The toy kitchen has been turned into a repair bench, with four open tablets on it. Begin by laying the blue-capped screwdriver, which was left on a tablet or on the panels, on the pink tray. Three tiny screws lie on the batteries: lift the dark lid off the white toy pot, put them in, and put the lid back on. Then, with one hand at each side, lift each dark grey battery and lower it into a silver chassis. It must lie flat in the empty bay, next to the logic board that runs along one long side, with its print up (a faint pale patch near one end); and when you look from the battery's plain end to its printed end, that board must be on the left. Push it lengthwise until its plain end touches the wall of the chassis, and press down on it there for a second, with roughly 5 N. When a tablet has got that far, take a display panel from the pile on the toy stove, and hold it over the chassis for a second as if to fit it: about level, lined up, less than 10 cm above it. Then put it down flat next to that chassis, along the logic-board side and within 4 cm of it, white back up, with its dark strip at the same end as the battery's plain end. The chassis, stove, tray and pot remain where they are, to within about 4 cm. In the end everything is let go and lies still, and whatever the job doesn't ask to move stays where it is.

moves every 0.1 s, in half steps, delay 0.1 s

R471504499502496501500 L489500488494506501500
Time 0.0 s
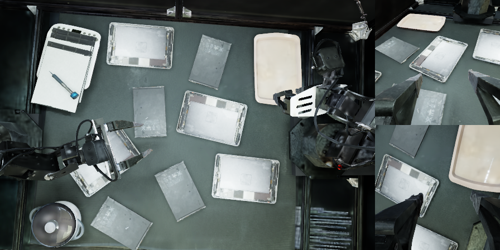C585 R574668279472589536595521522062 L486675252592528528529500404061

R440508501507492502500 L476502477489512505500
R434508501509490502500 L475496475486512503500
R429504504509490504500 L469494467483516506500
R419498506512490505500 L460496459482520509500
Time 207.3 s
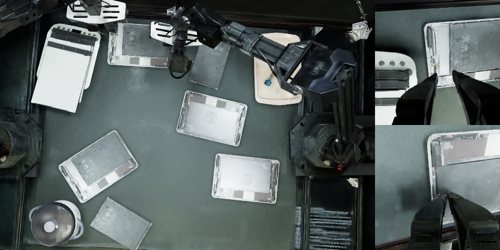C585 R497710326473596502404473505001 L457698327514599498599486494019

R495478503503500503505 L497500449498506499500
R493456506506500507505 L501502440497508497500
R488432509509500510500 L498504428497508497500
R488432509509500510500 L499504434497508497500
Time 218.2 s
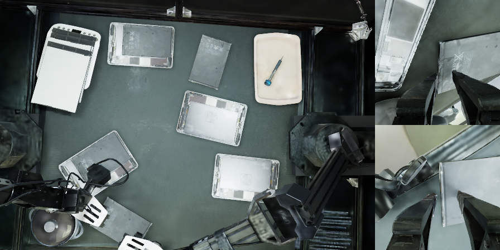C585 R477711176471596498419477554026 L448711196524591466582463458018

R484502525 L504498501500500498500
R480502528500504502500
R481500530 L504496501
R479500532500506502500 L506496500499498496500
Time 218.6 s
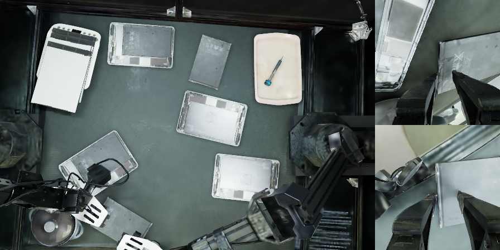C585 R476711177471596497419477554027 L448711196524591466582462458019

R477498533500506502500 L506496500
R479498532500506502500 L506496500
R479498532500506502500 L506496500
R480500534500506502500 L506496500
R479498532500506502500 L506496500
R479498532500506502500 L506496500
R479500532 L506496500
R479498532500506502495 L504496501
R479498532500506502495 L502498501
R479498532501506504500
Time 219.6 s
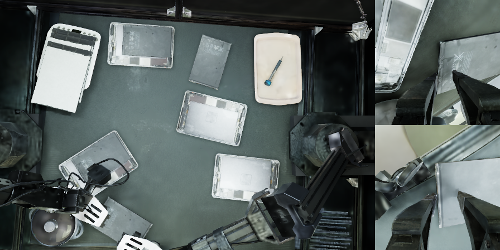C585 R476711176472596497419478555025 L448711196525591466582462458019

R478498535501504504500 L502496500
R478496535501504504500 L502496500
R478498537503506503500 L502496500
R479498538502506501500 L502496500
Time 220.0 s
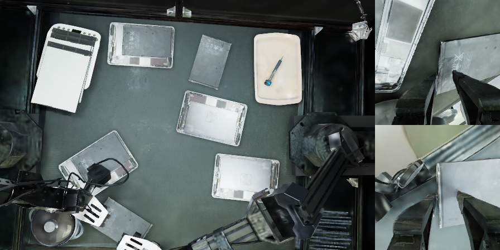C585 R476711176471596496419478555024 L448711196525591466582462458019

R479498538502506501500 L502496500
R479498538502506501500 L502496500
R479496538503504503500 L502496500
R500500500500500500500 L500500500
R500500500
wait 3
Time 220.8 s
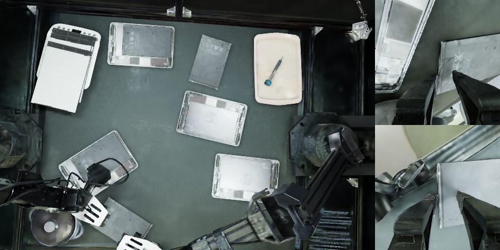C585 R476711176471596496419478555024 L448711196525590466582461459019

R493500512 L504498499
R485498522500504502500 L508496498
R484498525 L510496499
R483498529 L510494498500500498500
R489460530501504504500 L519470495
R495422530502504508500 L531444494499502496500
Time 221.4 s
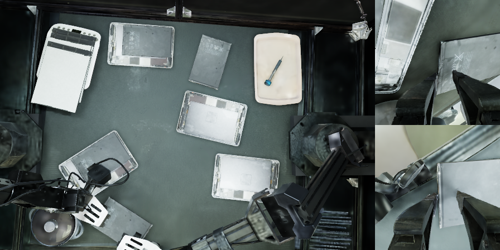C585 R476711176472596496419478555024 L448710196525591466583462458019

R502410539502506508500 L539434498499504494500
R500402539501506510500 L542434504498502492500
R515420550500502508500 L554452511499496496500
R533434557500498508500 L570466517500492498500
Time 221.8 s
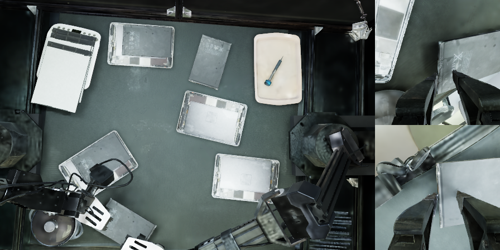C585 R482703178472596497419479554024 L453702197525591466582462457019

R547448560501496510500 L582478520500490498500
R551462561501496510500 L587484519500490498500
R535468557501496510500 L574486514497492497500
R535470555501494510500 L574486514497492497500
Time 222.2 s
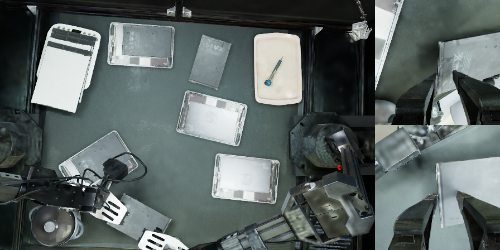C585 R494701183472596495417479551024 L465700201526591468584462461019

R542474559500494508500 L582486514497490497500
R532474554500496508500 L573484510499492494500
R534476553500496508500 L578482513499490494500
R541478555501494510500 L586480513499490494500
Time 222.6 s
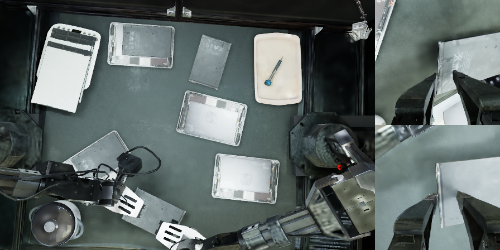C585 R505701188473596494414478547024 L475700205527591470586463465020

R532478552501496510500 L579480509497490495500
R534480551499496511500 L581478510496490493500
R541480554501494510500 L590476512496490493500
R531482548500496508500 L579476509498492490500
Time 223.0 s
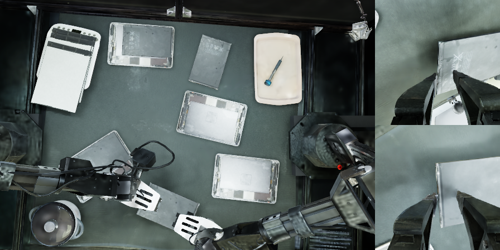C585 R516701193472596493412478542025 L486701208528592471588464470020

R533482547500496508500 L583472508498490490500
R541484547498494509500 L591472509498488490500
R532484543498496509500 L583470508496490491500
R533486541498496509500 L584470507496492491500
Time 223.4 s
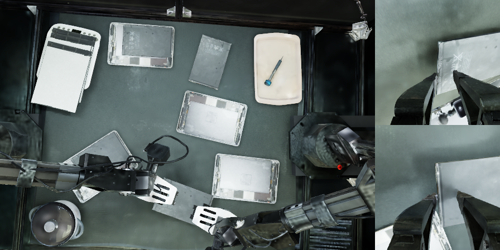C585 R527701198473596491410478538025 L496701211529592473590464474020

R542488541501494510500 L591468508496490491500
R536488536500494508500 L584468505497490488500
R538488536498492509500 L584466507497490488500
R544490536498492509500 L591464509497490488500
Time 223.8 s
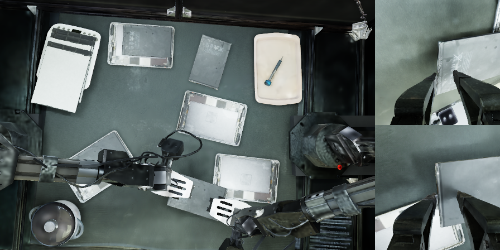C585 R538701203473596490409478534025 L506701215530592475591464479021

R537490530498494509500 L583464508497492488500
R539490531500492508500 L584462507497492488500
R547492531500490508500 L591464508497490488500
R540492527500492508500 L583462508497492488500
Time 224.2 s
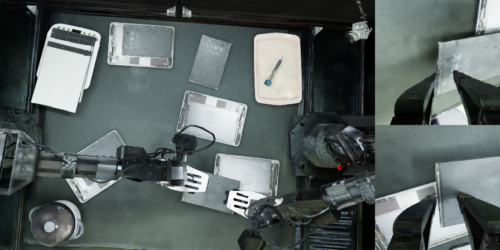C585 R549701208473596489407477529025 L517701218531592477592464484021

R540492527498492507500 L584462507497492488500
R548494527498490507500 L591460509497490488500
R541494522498492507500 L583460508497492488500
R543494522500492506507 L582458506497492488500
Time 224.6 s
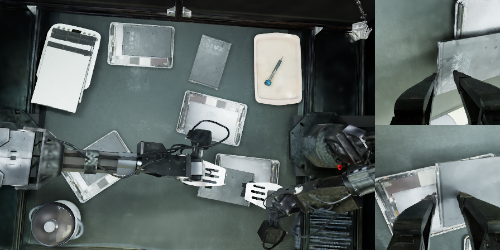C585 R561702213474596487406477524025 L528701221532592478593465488021

R547496523500490506500 L585458509497492488500
R542494520500490506500 L581458508497492486500
R534500518500490506500 L572462506497492486500
R529502515500490506500 L565462504498494486500
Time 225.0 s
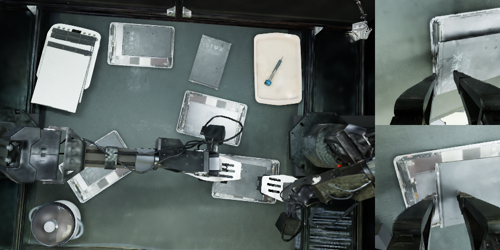C585 R570702217474596486405477521026 L537701224533592479593465492021

R522502513500492506500 L559464505499494488500
R514502507500494506500 L551462499498496486500
R502506501501494504500 L538466496499496488508
R494508500501496504500 L528472495497498488500
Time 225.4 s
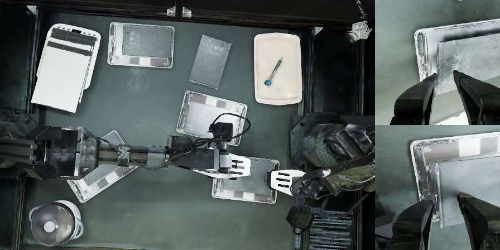C585 R575703219474596485404477518026 L542703225533592480594465494021

R489510499 L521474495497498488500
R489510497 L519474493497500488500
R489510497 L519478493498500490500
R491512498 L519480495499498490500
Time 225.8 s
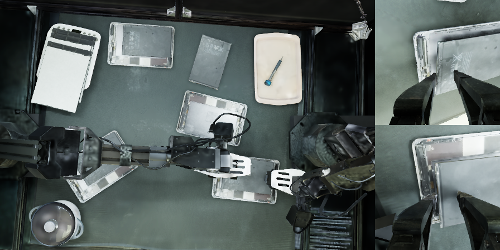C585 R575705219474595485404477518026 L542704225533592480594466495022

R491512498 L519480493499500490500
R493508498 L519474495499500488500
R491504496 L516472492498500490500
R491502496 L518470491498500490500
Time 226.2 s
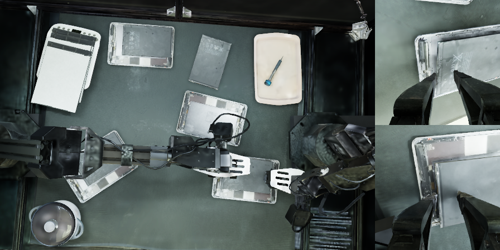C585 R575707219474595485405476518026 L542706226533592480594466495022

R491500496 L517468494498500490500
R491500496 L517466494499500490500
R491500496 L519464493499500488500
R491500496 L519464493499500488500
R491500496 L517466494499500490500
R491500496 L517462494499500488500
R491500496 L519462493499500488500
R491500496 L519462493499500488500
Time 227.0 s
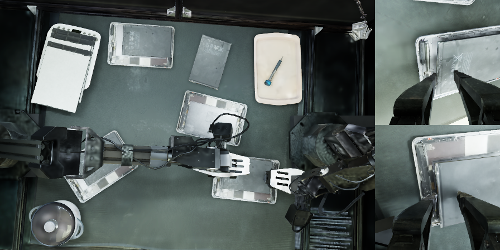C585 R575707219474595485405476518026 L542707226532592480594466495022

R491500496 L519462493499500490500
R491500496 L519462493499500490500
R500500500500500500500 L500500500500500500500
hold
L502492500
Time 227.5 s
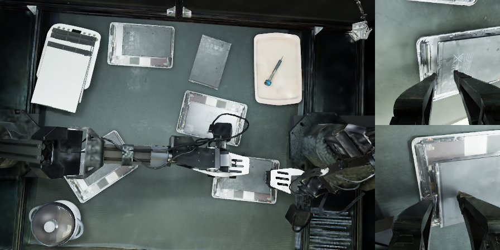C585 R575706219473595485405476518025 L542709226531593480594467495021

R502504500 L504484499
R502504501 L504484499
R502504501 L504482499
R504510501 L516474498500500494500
R505516503 L524470496499498490500
R504514501500500502500 L530466494499498488500
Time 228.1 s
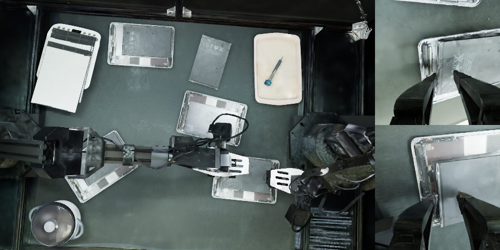C585 R576707220474595485405477519025 L542709226532593481594467495021

R504512499 L525472494498500490500
R501512498 L523476494498500492500
R497508497 L519478495498500492500
R495506495 L515482496498500492500
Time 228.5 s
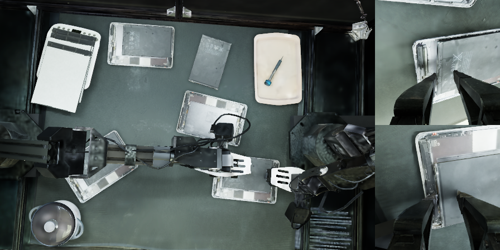C585 R577710220473595486405476520025 L543709226532593480594467495021

R495504495 L511488495499500494500
R495504495 L511492495499498494500
R495502495 L509494496
R495502495 L509492496
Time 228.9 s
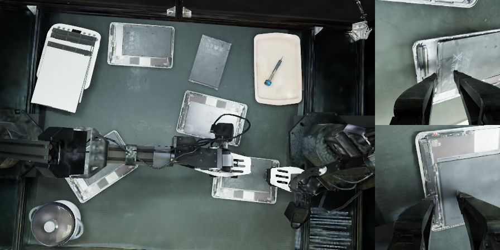C585 R577711220473595486405476520025 L543710226532593480594467495021

R497502497 L511486495499500494500
L513482495499500494500
L512484497500500494500
L512484497500500494500
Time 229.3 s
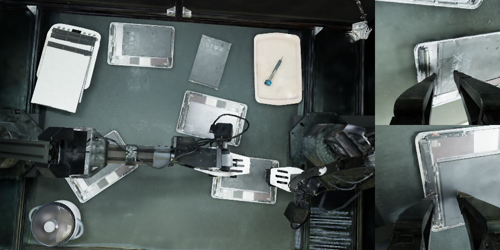C585 R576711220473595486405476520025 L543710226531593480594467495021

L513484495499500494500
L511484495499500494500
L514482497500500494500
L512484497500500494500
L513484495499500494500
L511484495499500494500
L512484497500500494500
L512484497500500494500
R502500500500498500514 L506482499499500496514
R504500501501500498507 L498480500500500498510
R508498500 L494480501
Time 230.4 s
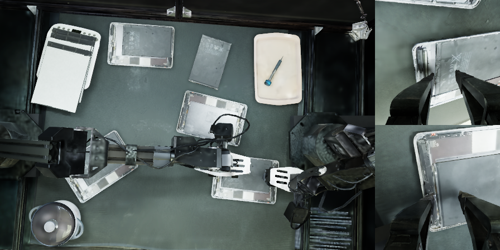C585 R576710220472595486405475520033 L544710225533592480594466496032

R512498499 L492478502
R510486498 L492470502
R507478494 L492458502
R504472493 L493450504
